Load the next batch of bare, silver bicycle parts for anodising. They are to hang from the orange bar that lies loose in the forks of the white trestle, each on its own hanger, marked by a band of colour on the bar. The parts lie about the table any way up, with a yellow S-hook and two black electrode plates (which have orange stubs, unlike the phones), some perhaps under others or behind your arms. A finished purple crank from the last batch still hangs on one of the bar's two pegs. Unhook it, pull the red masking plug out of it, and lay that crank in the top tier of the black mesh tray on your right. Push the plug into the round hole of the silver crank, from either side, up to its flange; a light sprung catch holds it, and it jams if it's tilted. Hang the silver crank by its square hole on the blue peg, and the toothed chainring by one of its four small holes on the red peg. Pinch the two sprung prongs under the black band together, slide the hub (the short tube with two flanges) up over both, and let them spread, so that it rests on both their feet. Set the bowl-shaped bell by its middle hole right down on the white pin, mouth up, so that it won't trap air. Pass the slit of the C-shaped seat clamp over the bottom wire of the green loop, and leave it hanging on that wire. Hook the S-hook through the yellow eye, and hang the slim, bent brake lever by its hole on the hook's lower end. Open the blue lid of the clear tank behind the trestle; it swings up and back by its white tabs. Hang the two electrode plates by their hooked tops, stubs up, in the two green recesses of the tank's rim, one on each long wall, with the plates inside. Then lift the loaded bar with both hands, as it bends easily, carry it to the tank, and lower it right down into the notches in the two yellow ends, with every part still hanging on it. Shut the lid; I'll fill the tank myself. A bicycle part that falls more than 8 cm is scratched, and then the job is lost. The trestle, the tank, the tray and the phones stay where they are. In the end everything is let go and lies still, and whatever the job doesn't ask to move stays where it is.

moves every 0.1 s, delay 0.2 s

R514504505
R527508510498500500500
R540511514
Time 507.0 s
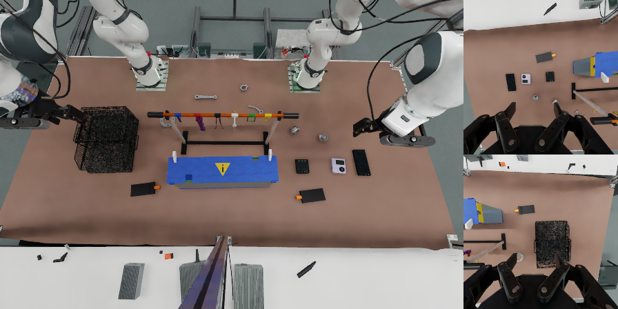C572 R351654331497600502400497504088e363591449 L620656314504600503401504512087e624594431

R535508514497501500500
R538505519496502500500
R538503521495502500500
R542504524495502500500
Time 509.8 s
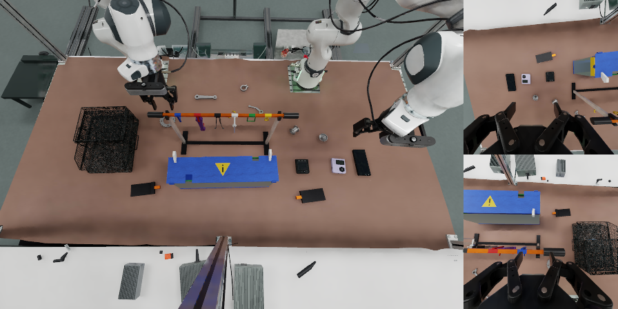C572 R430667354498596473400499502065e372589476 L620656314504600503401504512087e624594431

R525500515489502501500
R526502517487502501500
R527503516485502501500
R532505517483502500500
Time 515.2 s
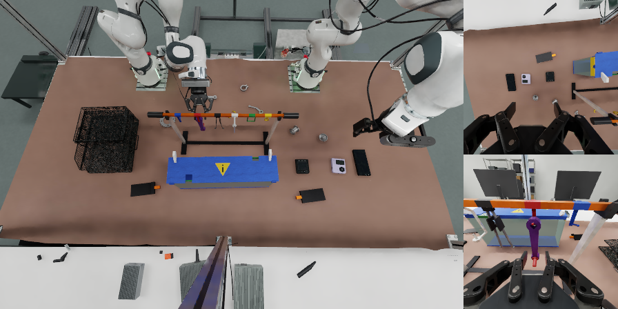C572 R459705360501552414400501499046e416618503 L620656314504600503401504512088e624594431

R505496484495500501500
R506495487496500501500
R506493490496499501500
R506493492496499500500
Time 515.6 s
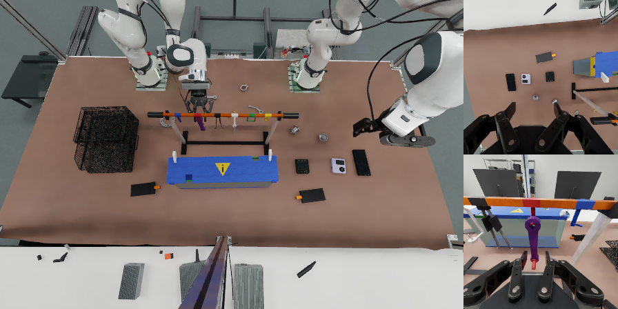C572 R458706358500551414400500499046e419620502 L620656314504600503401504512088e624594431

R506493493496499500500
R505493492496500500500
R504493493496500501500
R503495495
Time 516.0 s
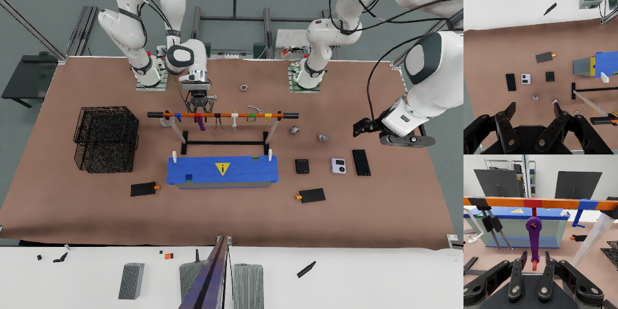C572 R459705357501550414400500499046e420621502 L620656314504600503401504512088e624594431

R502497497
hold
hold
hold
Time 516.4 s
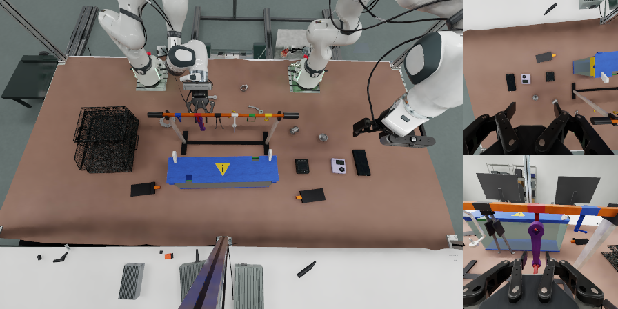C572 R460704356501547412400499499046e421623503 L620656314504600503401504512088e624594431

hold
R499502499
R500503497
R500503497
R500503498
R501502499
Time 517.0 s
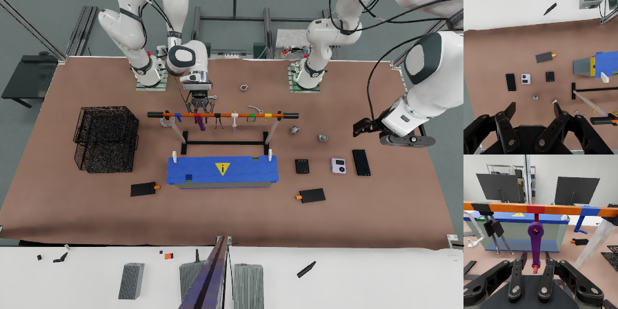C572 R460704355500548412400499499046e422624503 L620656314504600503401504512088e624594431

hold
hold
hold
R501500500500500499460
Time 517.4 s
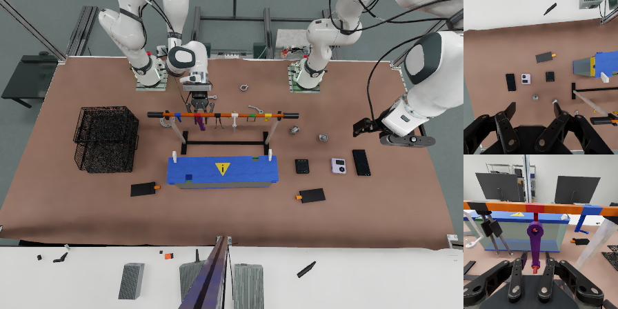C572 R460705355500548412400499499046e422624502 L620656314504600503401504512088e624594431

R500500500500500499460
R500500500500500500460
R499500500500500500470
R499500500500500500481
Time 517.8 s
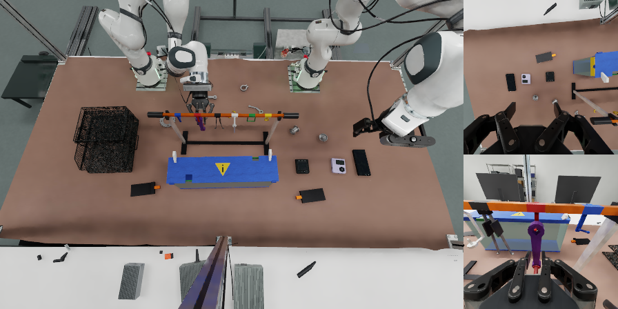C572 R460705355501548412400500499019e422624502 L620656314504600503401504512088e624594431

R499500500500500500482
R499500500500500500482
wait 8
R499499504506501500490
R500498507511502500490
R500497509515502500490
R501496513519502500490
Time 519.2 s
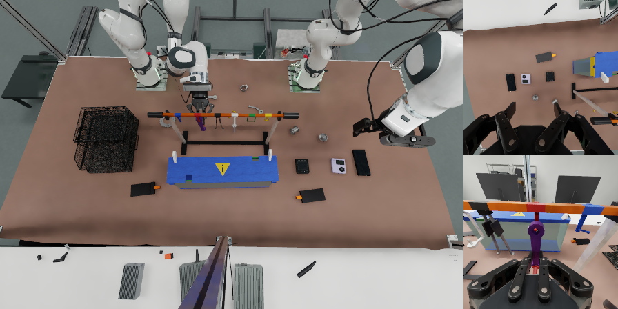C572 R460705355501548412400499499018e421621501 L620656314504600503401504512088e624594431

R502496516522502499490
R502498519524502499490
R502501517521502499490
R502503513516501499490
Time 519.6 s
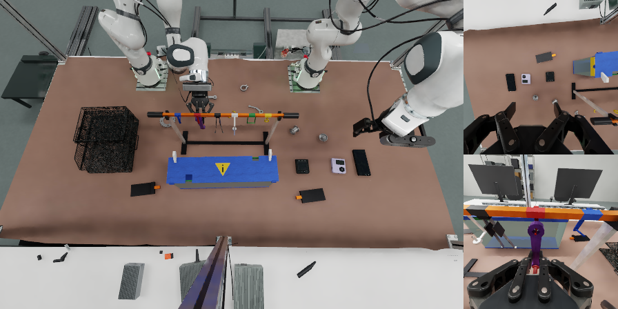C572 R460702356499558418400499501018e413610494 L620656314504600503401504512088e624594431

R502505510512500500490
R501505508508500501490
R501503506505500502490
R501501506504500502490
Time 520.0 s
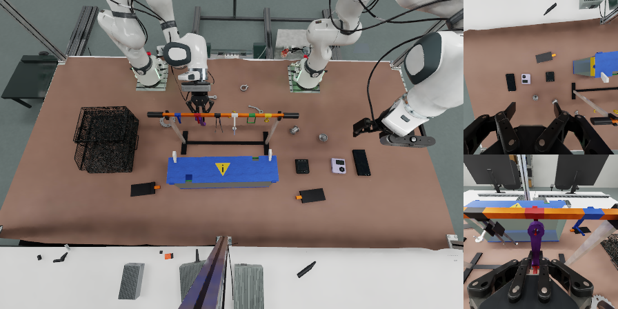C572 R460703358500566425400502502018e404601486 L620656314504600503401504512088e624594431

R502501505504500501490
R502501505504500500490
R501501503503500499490
hold
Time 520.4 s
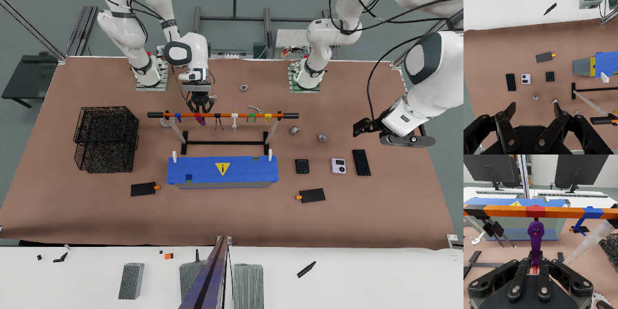C572 R460703359498567426400500502018e402599484 L620656314504600503401504512088e624594431

hold
hold
hold
hold
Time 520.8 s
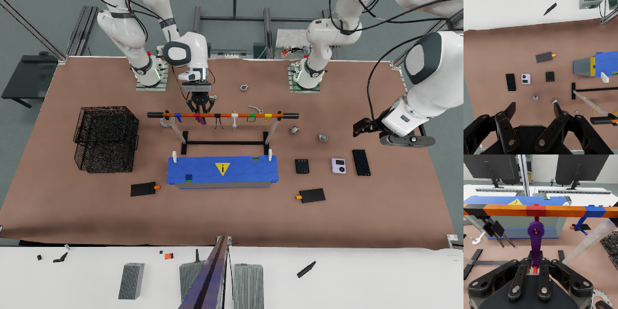C572 R461703360499569428400501502018e400598482 L620656314504600503401504512088e624594431

hold
R499499500497500500490
R499498500496500500490
R499498500496500500490
R498498499496500500490
R498498499496500500490
R498498499497500500490
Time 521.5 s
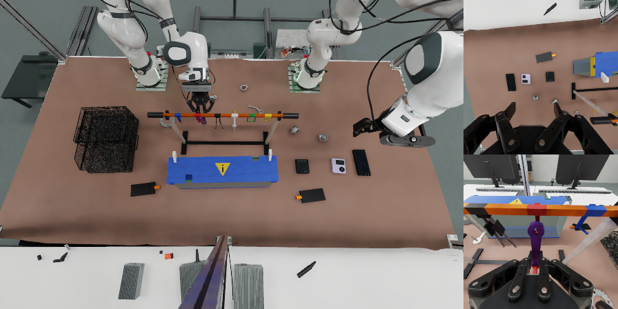C572 R461703360499569428400501502018e400598483 L620656314504600503401504512088e624594431

R499498499
hold
hold
hold
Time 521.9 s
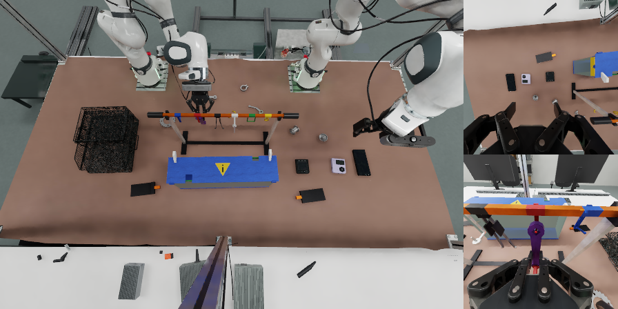C572 R460703360499567426400500502018e401599485 L620656314504600503401504512088e624594431

hold
hold
R500502500
R501502501
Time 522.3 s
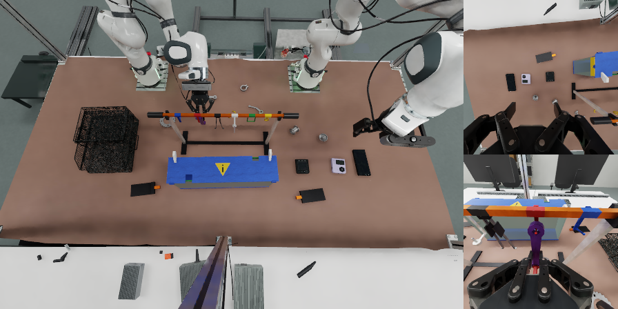C572 R460702359499566425400500502018e402599486 L620656314504600503401504512088e624594431

R501502501
R501501503
R501500505
R501500505
R501500505
R500501504
R499502503
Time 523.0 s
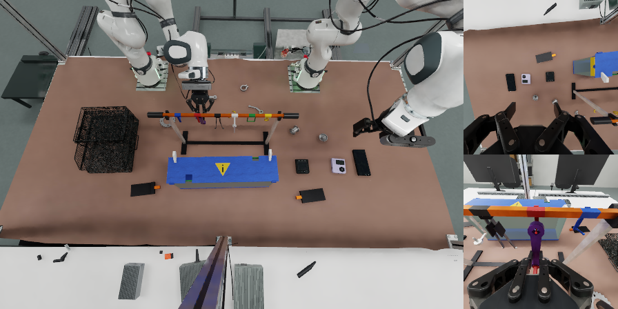C572 R460702360499566425400501502018e401599486 L620656314504600503401504512088e624594431

R499502502
R499502502
R500501501
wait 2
R500502501
R500502501
R500502501
hold
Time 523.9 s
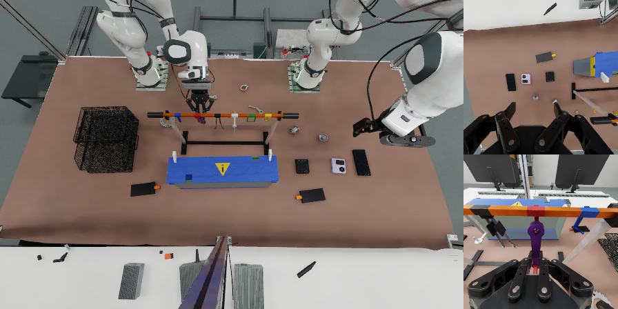C572 R460702361499567425400501502018e401599486 L620656314504600503401504512088e624594431

hold
hold
R501498502
R501497504
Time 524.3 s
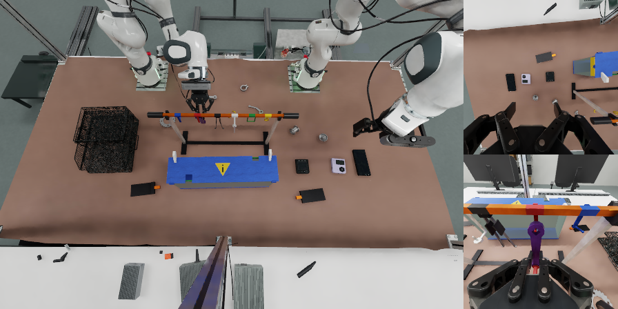C572 R460703361499567426400501502018e400599485 L620656314504600503401504512088e624594431

R501497504
R500497503
R499499501
hold
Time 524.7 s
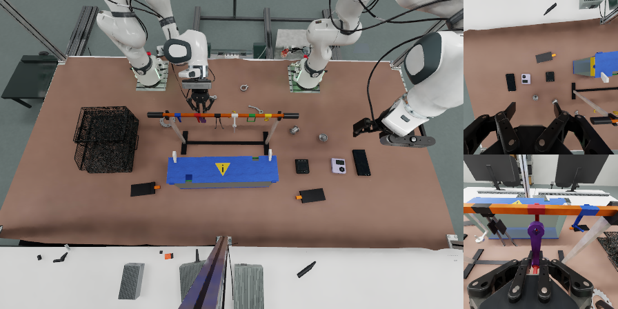C572 R461702362499567426400501502018e400598486 L620656314504600503401504512088e624594431

hold
hold
hold
R499498502
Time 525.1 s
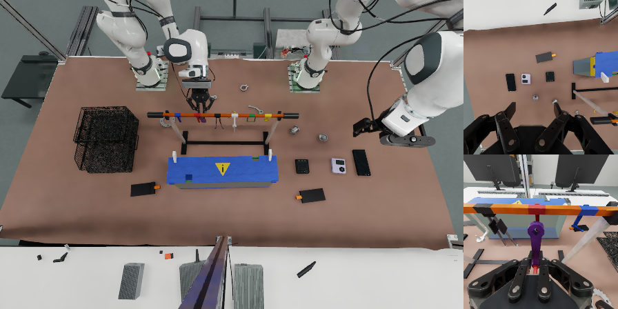C572 R461702362499567426400501502018e399598486 L620656314504600503401504512088e624594431

R500497505
R501498505
R501499504
hold
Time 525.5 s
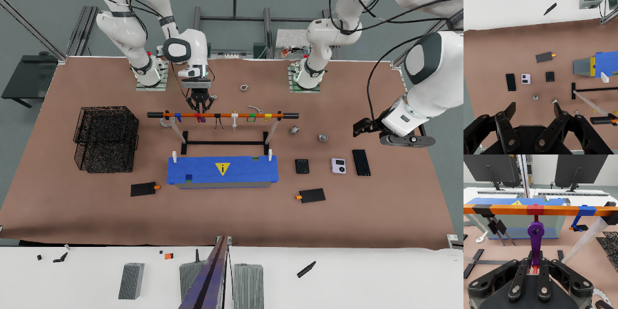C572 R460701363499567426400501502018e399598486 L620656314504600503401504512088e624594431

hold
hold
R499498502
R499497504
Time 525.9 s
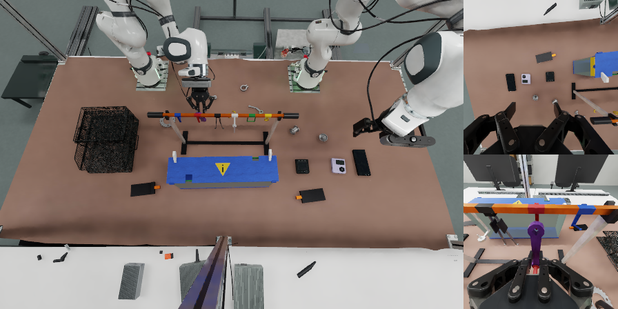C572 R461701363499567426400501502018e398598487 L620656314504600503401504512088e624594431

R500497504
R500498503
hold
hold
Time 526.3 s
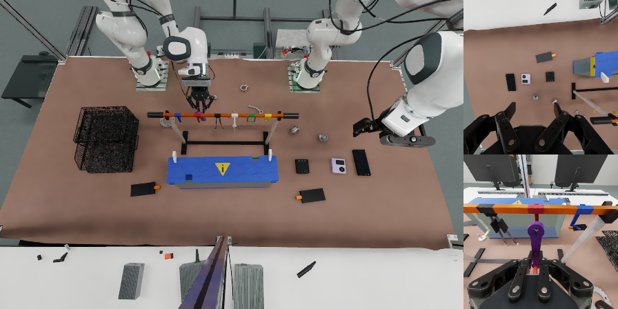C572 R461701364499567426400501502018e398598487 L620656314504600503401504512088e624594431

hold
R500498502
R500497504
R500497504
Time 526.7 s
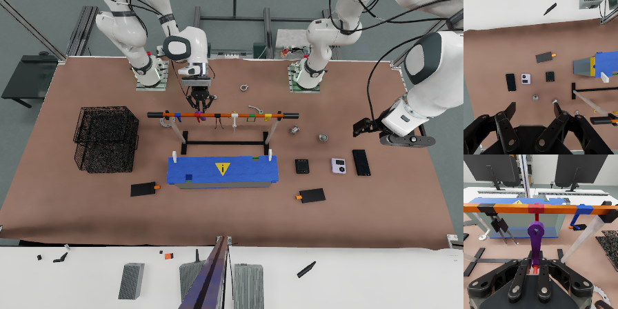C572 R460701364499568426400501502018e397598488 L620656314504600503401504512088e624594431

R500498503
hold
hold
hold
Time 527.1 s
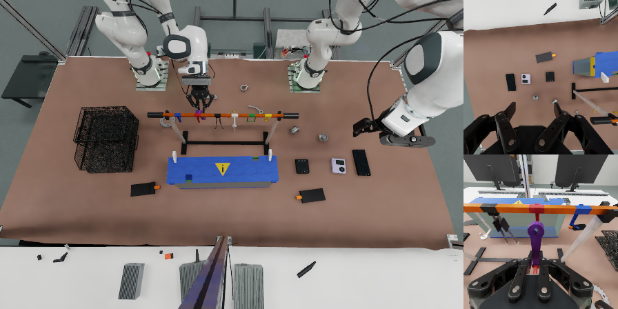C572 R461700365499568426400501502018e396598489 L620656314504600503401504512088e624594431

hold
R500495509 L487502507501496501500
R500491518 L474504515502492502500
R500487527 L461505523504488503500
R500489523 L466504522503490503500
R498491519500504499490 L465503526503490504500
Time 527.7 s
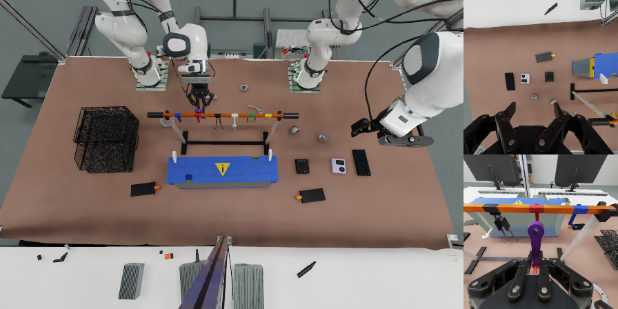C572 R461699369499568427400501502018e394597490 L615658315503600504400503507088e623594431

R496491513500508498490 L464502530503488504500
R495490511501511497490 L460502534504486505500
R497490507500508498490 L469500530503489504500
R499488506500510497490 L468501531503489504500
